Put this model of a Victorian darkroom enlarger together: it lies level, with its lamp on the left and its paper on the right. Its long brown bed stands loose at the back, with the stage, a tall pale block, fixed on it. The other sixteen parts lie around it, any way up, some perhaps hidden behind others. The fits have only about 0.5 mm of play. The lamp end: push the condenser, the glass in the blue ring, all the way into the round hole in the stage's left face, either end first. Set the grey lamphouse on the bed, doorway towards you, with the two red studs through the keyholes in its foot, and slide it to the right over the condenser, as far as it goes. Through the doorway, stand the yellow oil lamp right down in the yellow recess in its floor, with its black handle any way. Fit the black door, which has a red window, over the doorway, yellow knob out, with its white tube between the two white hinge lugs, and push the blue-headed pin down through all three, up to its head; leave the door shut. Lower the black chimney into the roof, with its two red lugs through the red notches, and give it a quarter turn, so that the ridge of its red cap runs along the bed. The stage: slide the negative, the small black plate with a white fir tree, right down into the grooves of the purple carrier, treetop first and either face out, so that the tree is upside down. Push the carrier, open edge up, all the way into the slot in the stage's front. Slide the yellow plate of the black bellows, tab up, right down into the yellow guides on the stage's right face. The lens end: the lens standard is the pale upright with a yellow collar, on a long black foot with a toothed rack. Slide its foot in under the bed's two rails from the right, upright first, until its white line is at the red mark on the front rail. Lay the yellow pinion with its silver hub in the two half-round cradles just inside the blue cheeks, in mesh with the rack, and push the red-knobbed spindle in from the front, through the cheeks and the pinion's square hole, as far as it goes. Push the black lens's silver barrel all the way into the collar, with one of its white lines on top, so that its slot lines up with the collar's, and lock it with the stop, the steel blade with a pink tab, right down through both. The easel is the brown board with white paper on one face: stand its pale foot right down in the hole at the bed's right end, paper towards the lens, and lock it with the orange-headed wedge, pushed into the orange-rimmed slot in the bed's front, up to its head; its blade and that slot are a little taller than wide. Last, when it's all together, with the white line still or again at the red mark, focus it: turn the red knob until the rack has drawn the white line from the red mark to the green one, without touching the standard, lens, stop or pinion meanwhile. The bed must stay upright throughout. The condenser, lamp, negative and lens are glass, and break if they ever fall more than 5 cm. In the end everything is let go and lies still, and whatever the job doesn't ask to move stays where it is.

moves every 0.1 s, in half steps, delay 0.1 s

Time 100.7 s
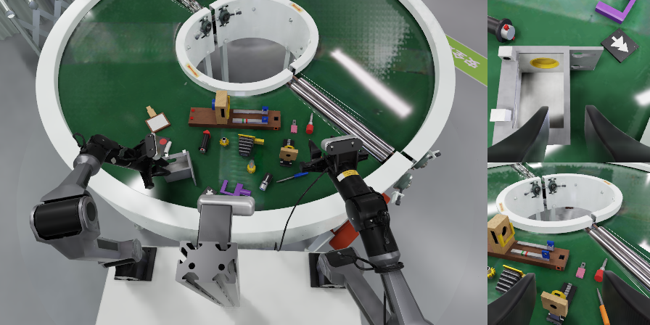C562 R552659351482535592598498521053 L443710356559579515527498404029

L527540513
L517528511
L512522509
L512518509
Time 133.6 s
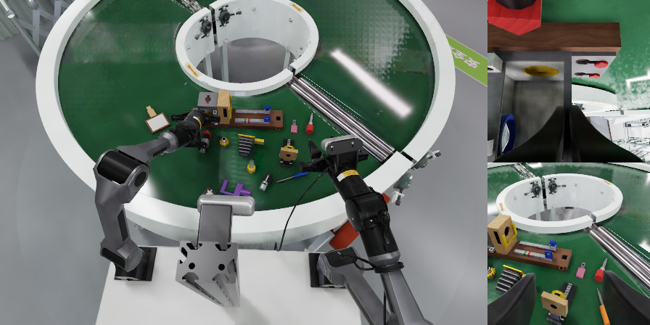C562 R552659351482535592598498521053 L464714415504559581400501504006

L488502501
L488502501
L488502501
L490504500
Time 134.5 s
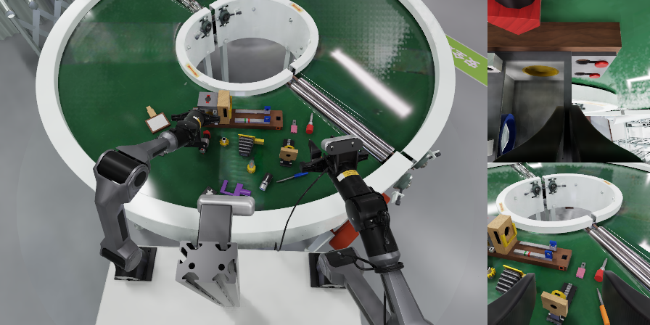C562 R552659351482535592598498521053 L464714415505559581400502505006

L502500500
hold
hold
L502500500500502500524
L500500500500502500524
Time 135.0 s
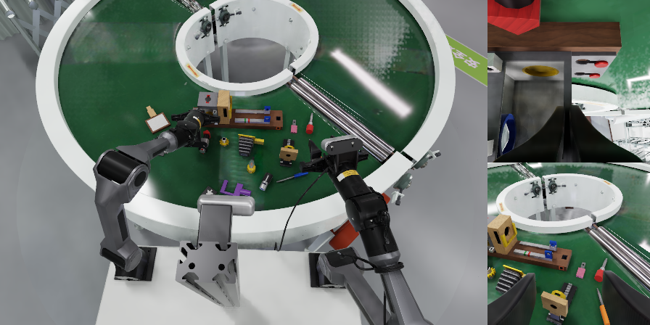C562 R552659351482535592598498521053 L464714415505558581400502505009

L500500500500500502516
L496500500
L494500502
L494500502
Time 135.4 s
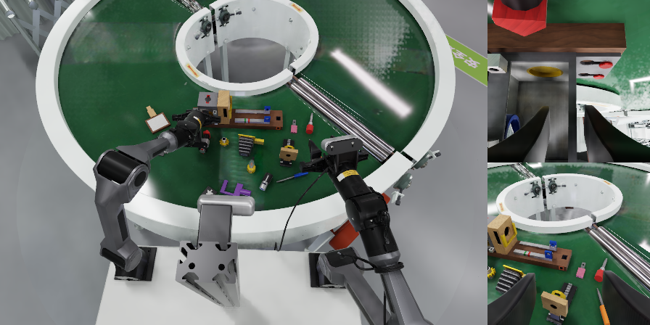C562 R552659351482535592598498521053 L464714415506559581400502506028

L496500500
hold
hold
hold
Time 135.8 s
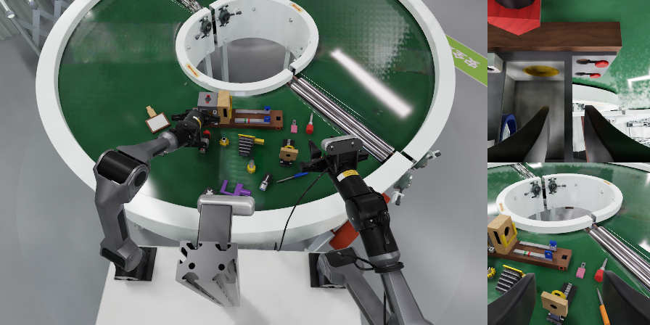C562 R552659351482535592598498521053 L464714415505558581400501505028

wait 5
R498504504 L497492488
R496508506496500502500 L497484474
R494512508 L496470450
R493514512494500502500 L495456434
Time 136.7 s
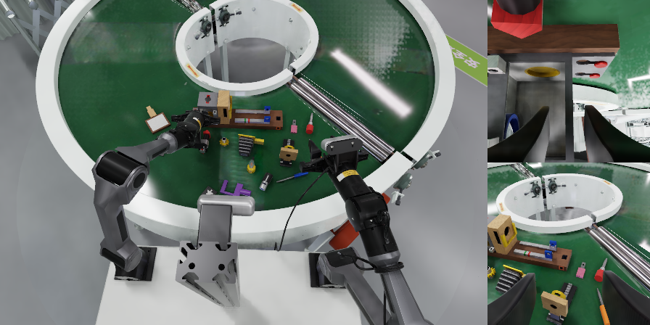C562 R552659351482535592598498520053 L464713413505559581400500506028

R494512510 L496464448
R492512510494500502500 L494462454499492488500
R493512512494498500500 L492460452499484476500
R489520515492498500500 L492458448496480464500
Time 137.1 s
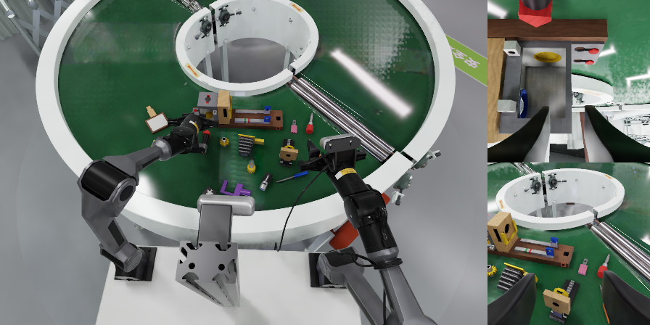C562 R552661352481538591598500520053 L463705405505558582400504503028

R483522515490496500500 L494462450496478458500
R481524515488498503500 L496468454496476456500
R479524517488498501500 L496474456496476456500
R479524515488498501500 L498478458494478454500
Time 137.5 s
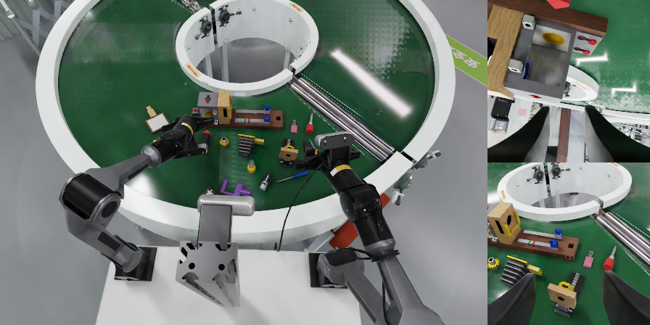C562 R549666354480543588598502521053 L461697397505557582403524490028

R479524515488496501500 L498482460494478454500
R475528513488496501500 L500484464494478454500
R471530513486496499500 L500486464494478454500
R469530512486496501495 L502488466494480452500
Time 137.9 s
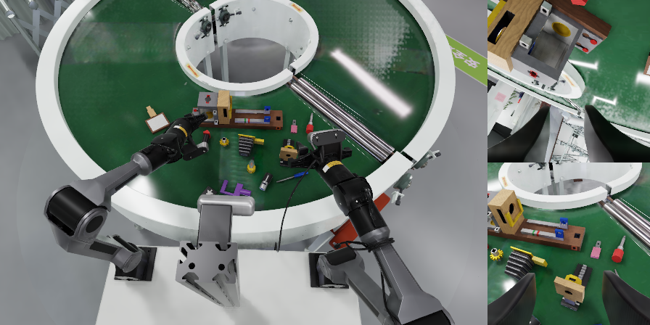C562 R546671356478550584597504523053 L459691391506556583414545476028

R473530511486496499495 L502490468494480452500
R472534509486496497500 L505490470494482452500
R472530507488496497500 L507492470494482452500
R472532505486496497500 L507492472494482452500
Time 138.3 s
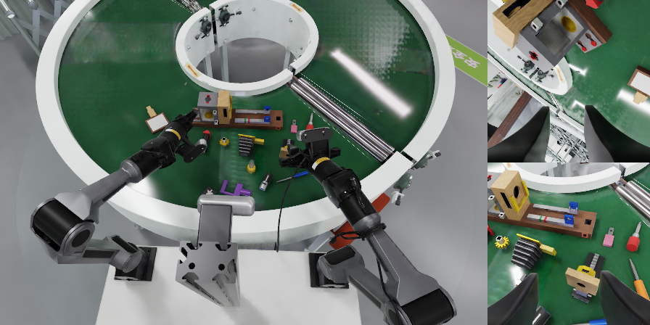C562 R540677358476557579597507525049 L457686386507556583432563464028

R472532503486496497500 L507494474492482452500
R472532501488496495500 L507494476492482452500
R474532501488496495500 L507496476494482452500
R476532499488498495500 L507496478494482452500
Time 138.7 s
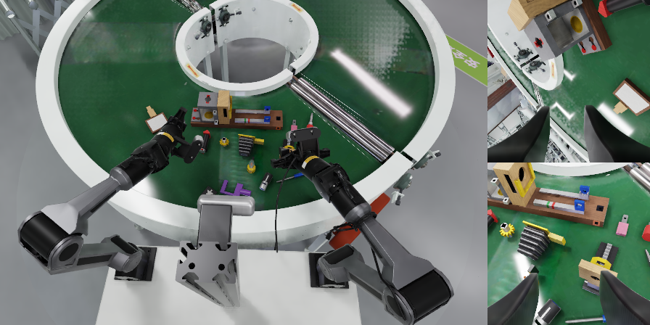C562 R535683359475563573596508526049 L454683381509555583454576454028

R476532499488496493500 L507496480494484450500
R476532497488498493500 L509494480494484450500
R476532497488498493500 L509494482494484450500
R478532495488498493495 L509494484494484450500
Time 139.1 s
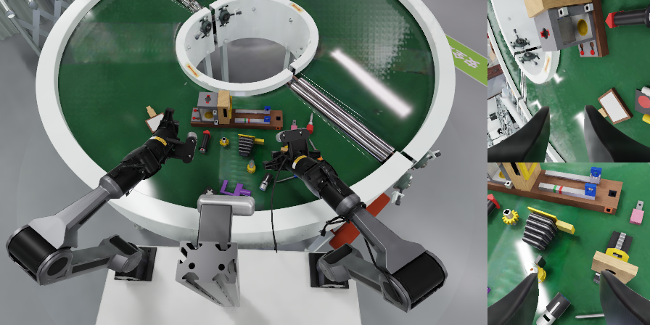C562 R530690359475569568596508527049 L452680376511555583479583448028

R480532493488498493495 L509494484494484450500
R480532493488498491500 L509494486494484450500
R480532493490498490500 L509494488494484450500
R482532493489498488500 L510494490494484450500
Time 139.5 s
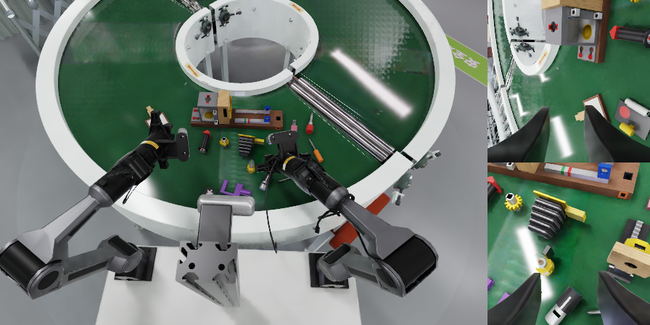C562 R525696359475574562596508528045 L450677371513555583506583444028

R484532491489498488500 L512492489496484450500
R484532491489498488500 L512492489496484450500
R486530491491500488500 L512490491496484448500
R486530493491500488500 L512490493496484448500
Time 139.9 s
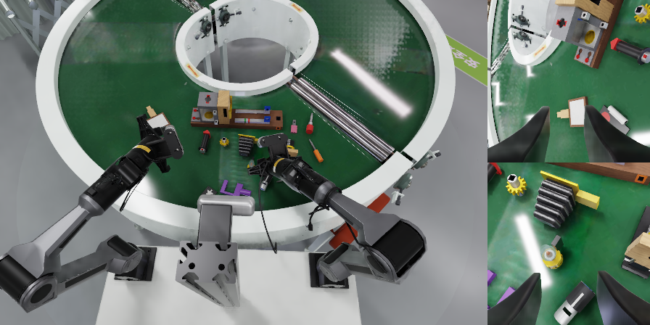C562 R520702358477579557595507529045 L447674367515554583533576444028

R488530493491502488500 L512488493496484448500
R488530493491502488500 L512488495498486448500
R490528492493502488500 L512486497498486450500
R494524494493502488500 L512484497498486450500
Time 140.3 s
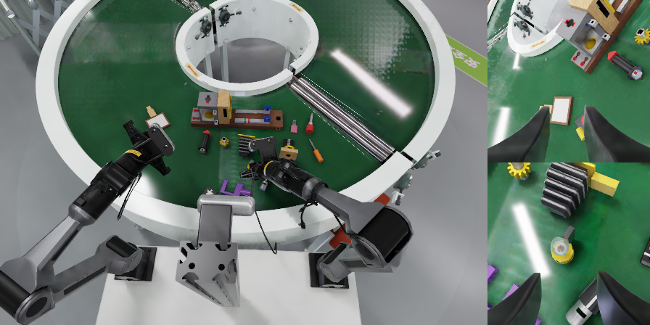C562 R515709358480583552595505529045 L445672363518553583557563447028

R496522498495502488500 L512482499500486448500
R498518502497502488500 L512482499500484448500
R500514504498504490500 L512480501500484448500
R500512506500504492500 L510478504500484448500
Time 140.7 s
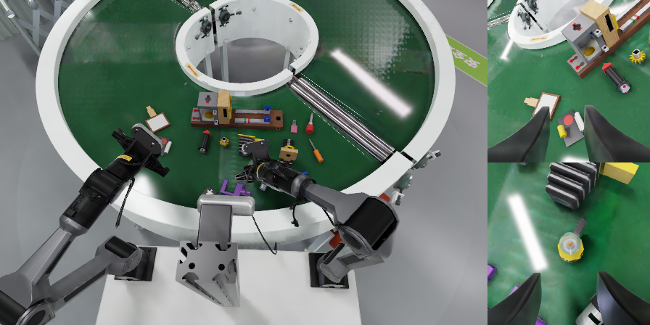C562 R512715358483585549596503528044 L442670359520551584576545454028

R500510506500504492500 L510476504502486448500
R504506506502504492500 L510476506502486448500
R506498506502502492500 L510478510502488454500
R510492504502502494500 L513480513504490462500
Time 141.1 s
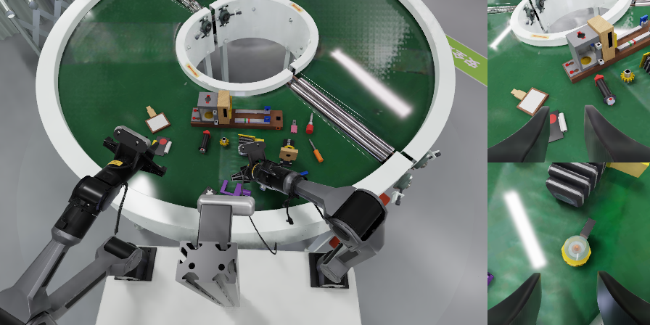C562 R510719359485586548597502526044 L441667355523548585589524462028

R512490505504502494500 L513480517504492466500
R514490505504502494500 L511480520506492468500
R516490505504502494500 L511478521507494470500
R516490507504502494500 L509480524509494474500
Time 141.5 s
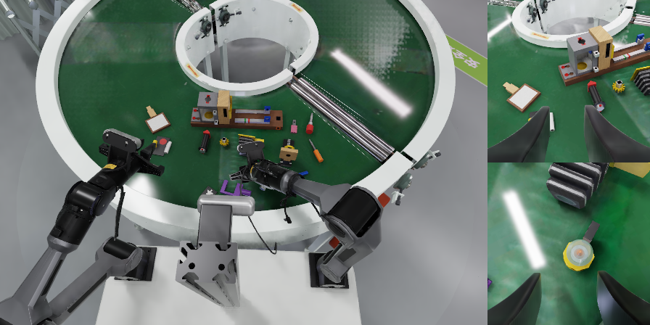C562 R509721360485587548597502526044 L439665353525546585594509468028

R516490509504502494500 L507480528509496476500
R518486509504502494500 L509484530509498484500
R518484505504502494500 L512484533511498487500
R518482503504502494500 L514484535512498491500
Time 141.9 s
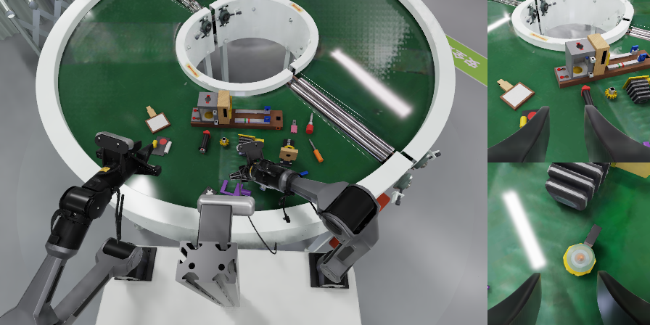C562 R509722361485587548597502525044 L439664351527544586595500470028

R518482501504502494500 L512482535512498491500
R518480501504502494500 L512480535512500491500
R520480501504502494500 L514480535512500493500
R518482499502502494500 L512480533512500493500
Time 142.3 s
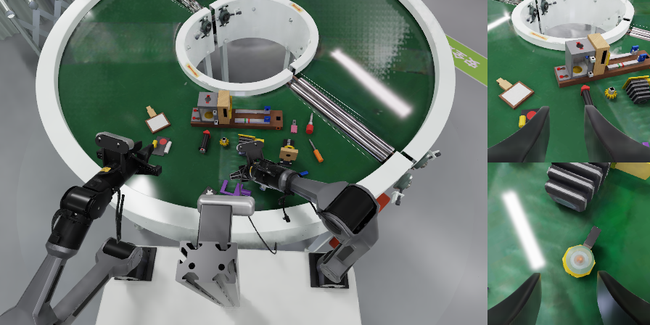C562 R509722361486586548597501526044 L439665351527544586595500470028

R514486499 L509478526514498493500
R508492500 L505478518514500495500
R504496500 L503480512510500496500
L500488508506500500500
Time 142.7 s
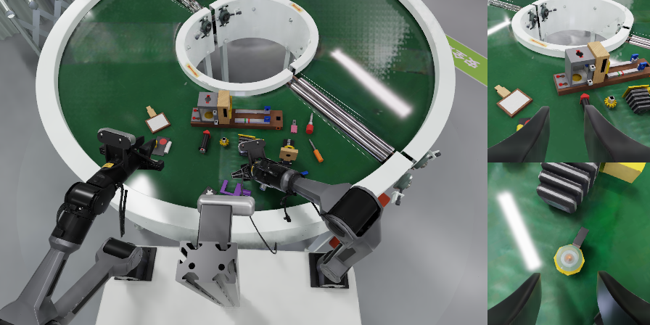C562 R511720362488586549597500524044 L440663355527540587596498471028

L500494504
L500494500
L500496500
hold
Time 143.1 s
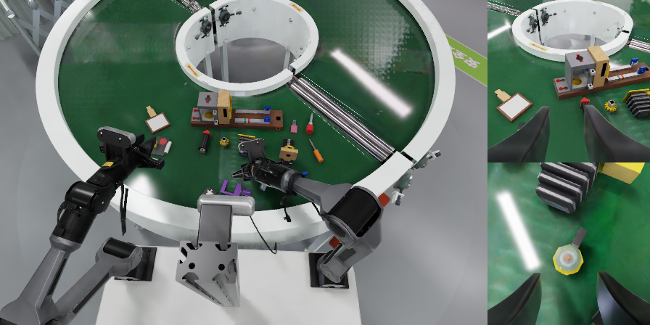C562 R511720362488586549597499525044 L440663355527539588596499471028

hold
hold
R498514506
R497526512
R495538518
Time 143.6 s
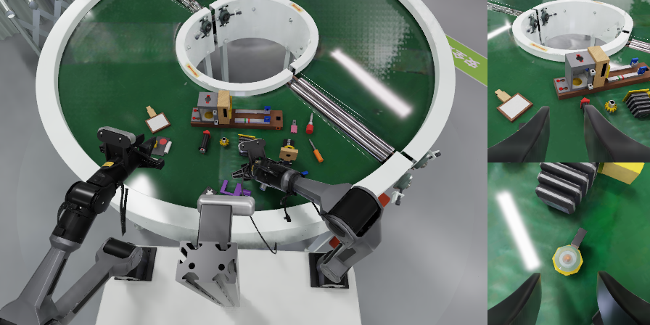C562 R512720362488586549597499525044 L440663355527539588596499471028

R491544522
R491540520
R491532518
R491520512
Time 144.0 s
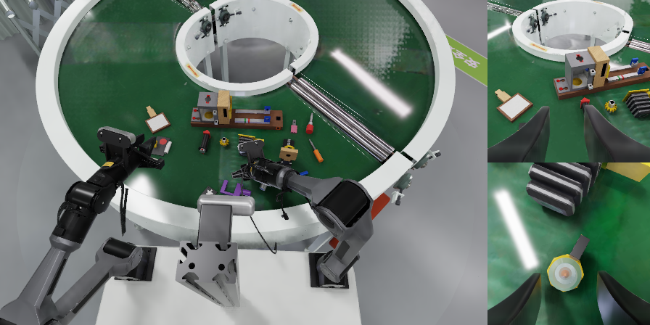C562 R511726365489587549597498525044 L440663355527539588596499471028

R492510506
R494506502
R496504502
R496504502
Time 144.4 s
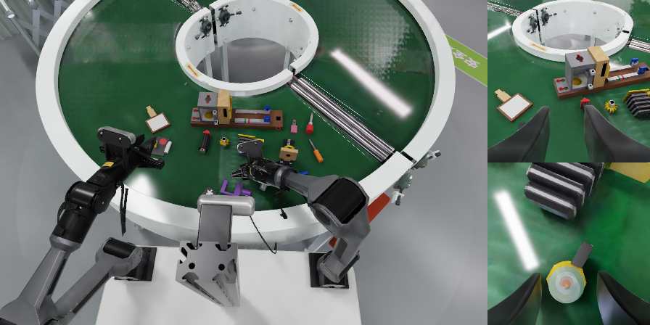C562 R511728366489587549597498525044 L440663355527539588596499471028

R496504500
R498502500500498502460
R498502500500498500460
R500502500500498500471
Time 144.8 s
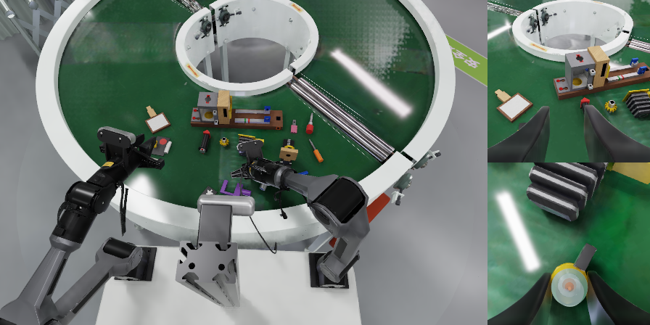C562 R510728366488586549597499525028 L440663355527539588596499471028

R500502498500500500472
R500502498500500500472
R502502498500500500472
R502492498
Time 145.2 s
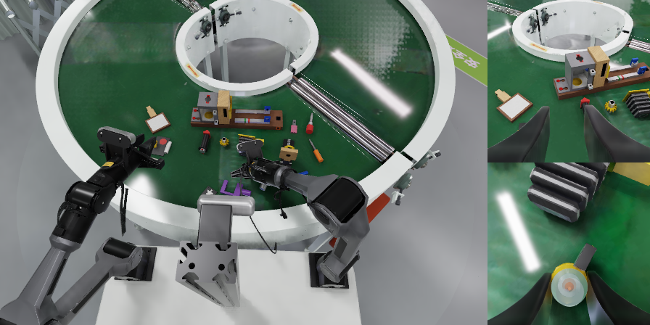C562 R510728366488586549597499526028 L440663355527539588596499471028

R502482498
R502470498
R502458498
R500464502
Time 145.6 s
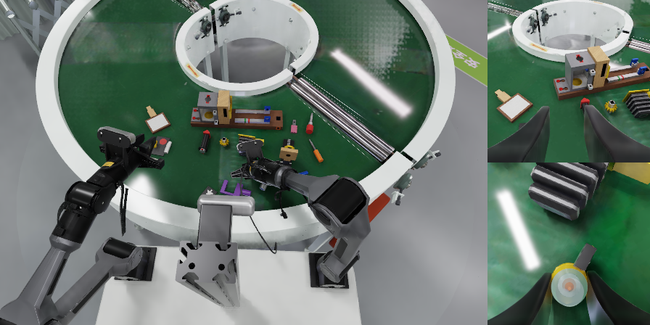C562 R510727366488587548597499526028 L440663355527539588596499471028

R500474502
R500484502
R500486502
R500486502
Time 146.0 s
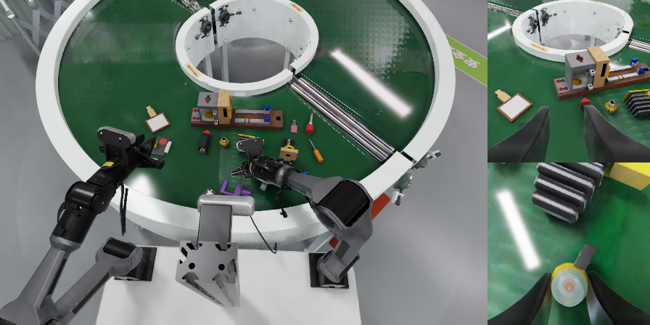C562 R510724366488587548597499526028 L440663355527539588596499471028

R500486502
R500490502
R500494502
hold
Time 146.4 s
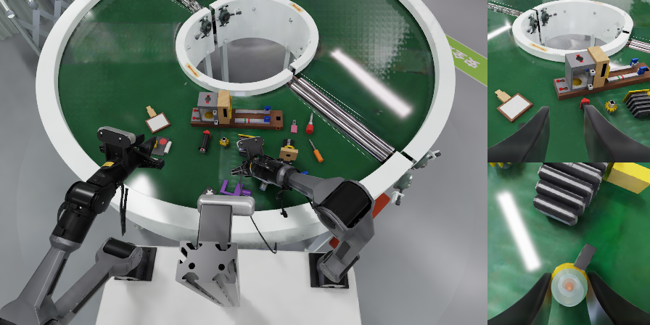C562 R510723366488586549597499525028 L440663355527539588596499471028

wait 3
R500486498502496498490 L506498504502502504500
R502470498504492498490 L510498506504504508500
R498464500510482496490 L517500511507508512500
R496464504514474493490 L521502519507510516500
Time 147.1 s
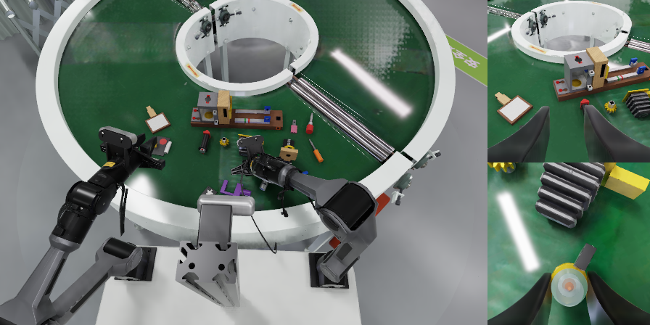C562 R510720366487586550596498528028 L441662355528538588595501469028

R492470508518468489490 L527508523509512522500
R491474512521462487490 L531510525511514525500
R489478513523458487490 L535512524513518527500
R487482513523458487490 L539516524511520527500
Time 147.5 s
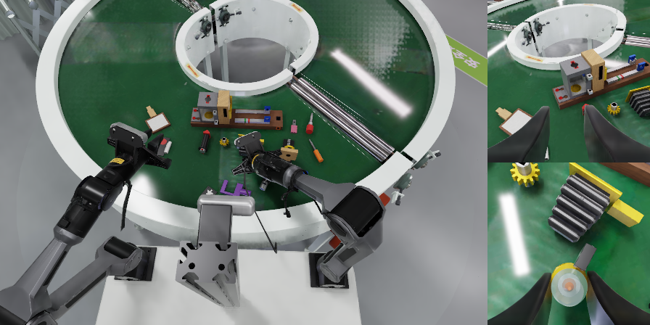C562 R510714367483582555590490543028 L446662359530536588592513463028

R487484513523458485490 L543524522511520529500
R485486513523458485490 L545530520512522531500
R484486511525456485490 L545536518511522529500
R484486509525456487490 L543540514509522530500
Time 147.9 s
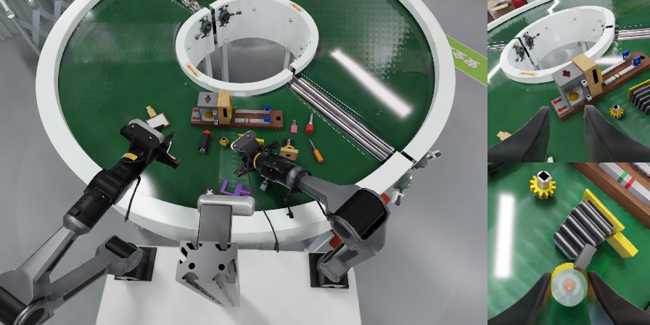C562 R509711370477577560576476560028 L453663362536534587584529454028

R482486507525458487490 L543544512510524532500
R480486507525458487490 L543546510510524532500
R480486505525458487490 L542544506511524529500
R480486503525458487490 L542546502509524528500
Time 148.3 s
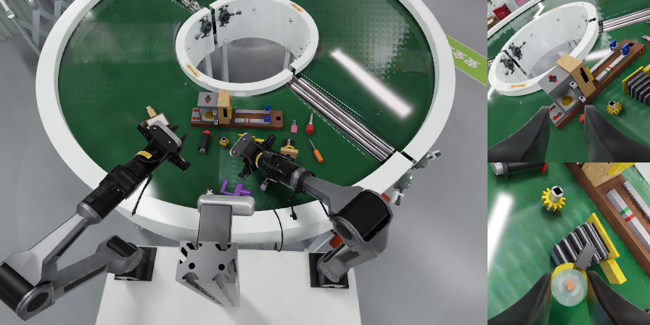C562 R507709372469571563558461571028 L461670365542536583571544445028

R480486501525460487490 L540548500509524528500
R478486499525460487490 L540550498509526528500
R478486497525460489490 L536550496511526527500
R478488495525460489490 L534550494511526525500
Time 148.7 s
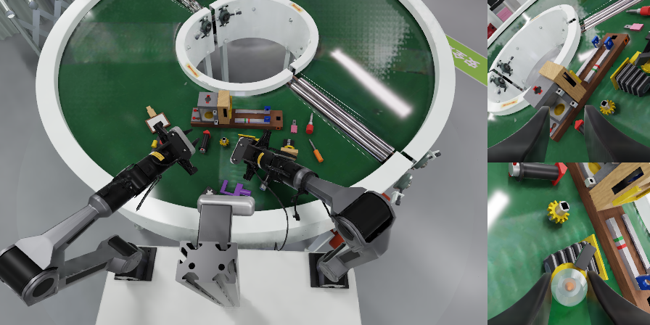C562 R506706373462565565538446576028 L468676366548537579556556439028

R480488491525460489490 L532550490511526523496
R479488489525460489490 L529548489511526523500
R479488489525460489490 L525546487513526521500
R477488489525462489490 L523544487513526521500
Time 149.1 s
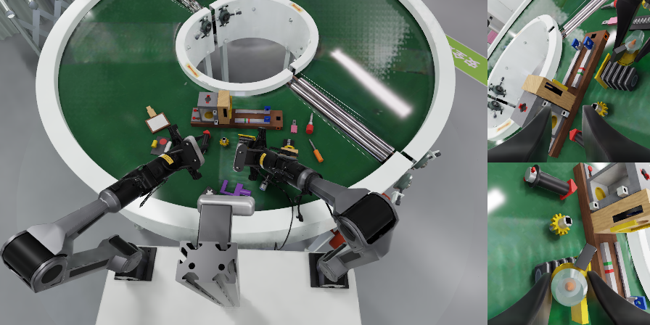C562 R504704372454560565515433573028 L475683365556538574538567436025

R477488487525462489490 L519542483515526519500
R477488485524462491490 L517538483515524517500
R479488483524462491490 L513534481515524515500
R479490481524462493490 L511530479515524513500
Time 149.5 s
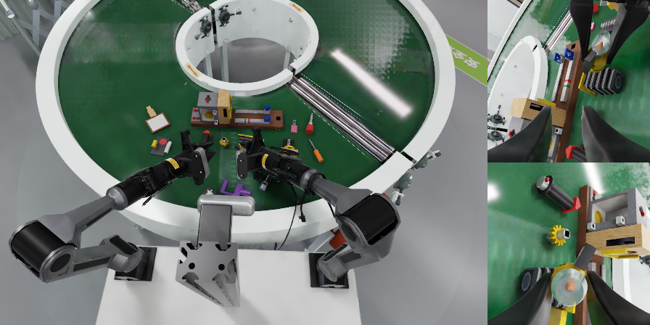C562 R502702372446556563493423563028 L480688363564538566519576438025

R479490479524462493490 L509524478516524509500
R479490477524462493490 L509518478516524507500
R483492483514474497490 L501512484510514506500
R483492483514474497490 L499508486508512504500
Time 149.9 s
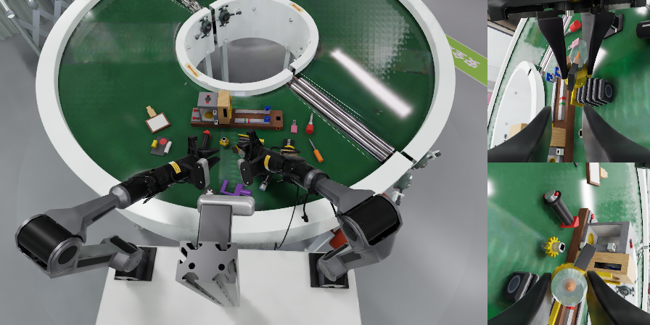C562 R501701370438552558474416547028 L484691359573536559504583444025

R483492483514474497490 L497508486508512504500
R485494483510478500490 L493510488506508502500
R483494485510478500490 L494510490506508502500
R483492487510478500490 L492508492506508500500
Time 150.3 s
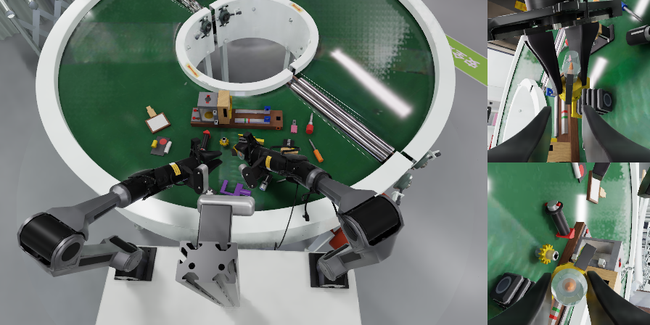C562 R499700368433550554464414535028 L486691357578533553497586450025

R482492491510480502490 L490506498504506500500
R478490497506484504490 L486506503502504500500
R480492501502492506490 L486506505
R484496501496498508490 L486502507498494498500
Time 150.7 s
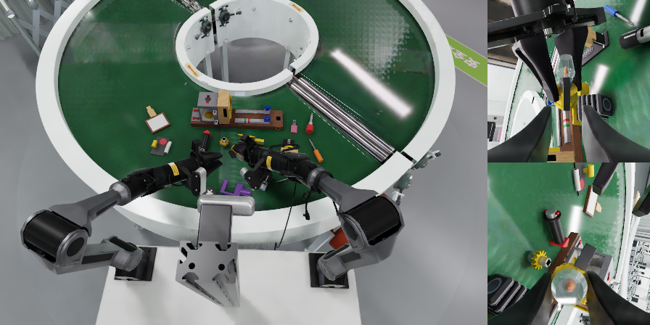C562 R498698367429549551457413523028 L486692356581532548492588454025

R488502501494500508490 L488500509496492496500
R488502501492500508490 L488498509496490496500
R488502501492500508490 L488498509496490496500
R488502499492502508490 L488498509496490496500
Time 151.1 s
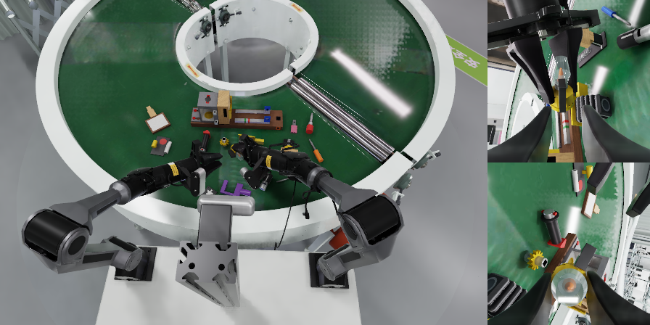C562 R497698367428548550456413522028 L486693356582533547491589454025

R492502498492502508490 L488500509496490496500
R494500500494502506490 L490500506498492498500
R496500498496500504490 L492502502
L494502500
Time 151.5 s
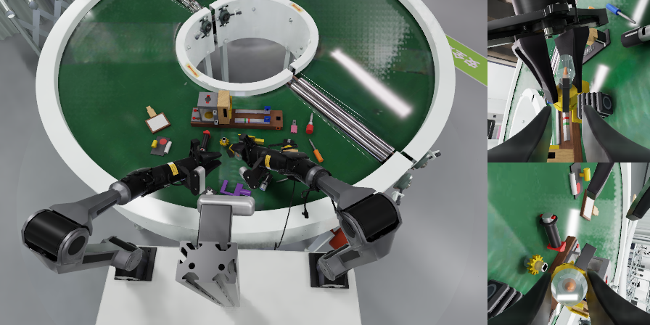C562 R496698367427548549459412524028 L485692357581532549494588453025

hold
hold
hold
hold
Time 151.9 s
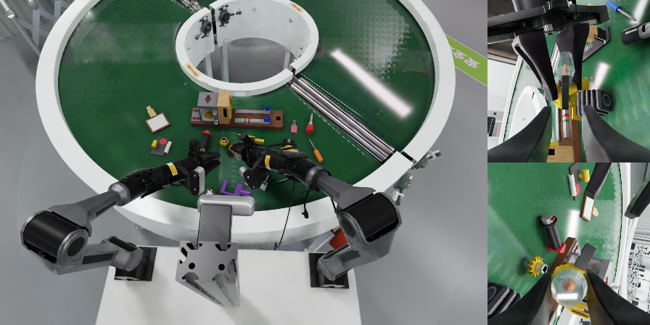C562 R496698367427547549459412525028 L485693357580532550494588453025

L514502507
L525504515502500498500
L525504515
L527502517
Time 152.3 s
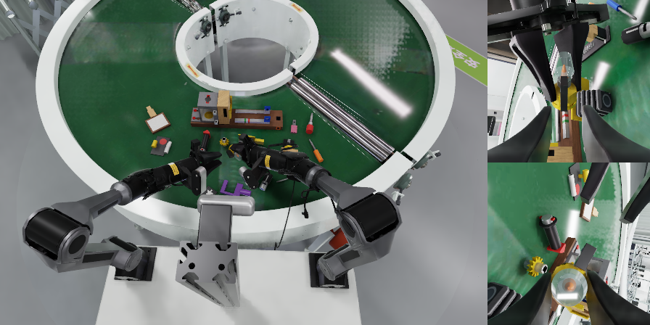C562 R496698367427547549459412525028 L486694357580532551495588453025

L527500517
L527500515
L525500515
L520496509
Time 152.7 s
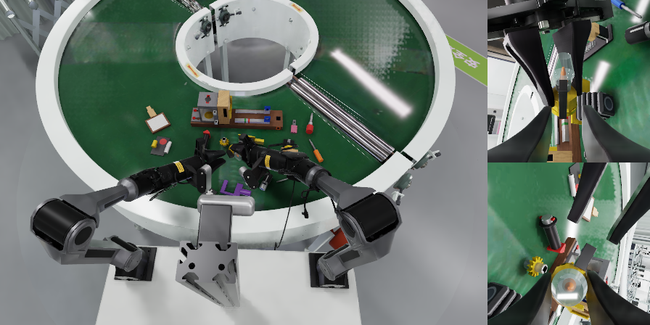C562 R496698367427547549459412525028 L489695360580532551495588453025

L520494509
L520494509
L522496509504504498500
L520494507504504498500
